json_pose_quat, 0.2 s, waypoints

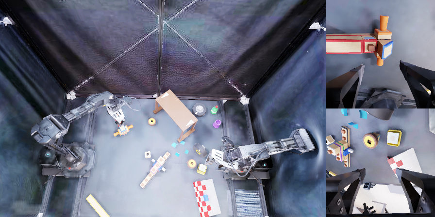R -50 -275 184, -11 41 -91, -33 -87 -35, 57. L 203 232 121, -24 -11 -96, -76 -59 26, 57. Camera -228 6 1245, 42 -3 -91, 1 -100 3
{"right": {"position": [-0.050, -0.275, 0.184], "rotation": [0.197, -0.964, 0.156, 0.087], "gripper": 0.057}, "left": {"position": [0.203, 0.232, 0.121], "rotation": [0.105, 0.889, -0.439, -0.082], "gripper": 0.057}}

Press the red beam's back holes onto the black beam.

{"right": {"gripper": 0.058}, "left": {"position": [0.212, 0.234, 0.120], "rotation": [0.122, 0.757, -0.640, -0.046]}}
